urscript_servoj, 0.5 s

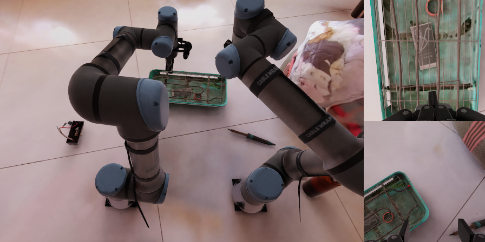R joints -52 -75 -102 -88 73 74, 447 -199 354, 25 -18 -95, -60 -80 -1, 65. L joints -95 -103 -96 -71 90 88, 553 95 179, -1 0 -100, -100 7 1, 0. Camera -187 25 985, 49 0 -87, 3 -100 1
servoj([-0.9094, -1.3026, -1.7807, -1.5368, 1.2724, 1.2868]) # right
rq_move(67) # right
servoj([-1.6589, -1.8044, -1.6747, -1.2361, 1.5725, 1.5413]) # left
rq_move(255) # left

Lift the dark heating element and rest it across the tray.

servoj([-0.9104, -1.3013, -1.7816, -1.5358, 1.2724, 1.2847]) # right
rq_move(68) # right
servoj([-1.6883, -1.8181, -1.6699, -1.2253, 1.5725, 1.5117]) # left
rq_move(149) # left
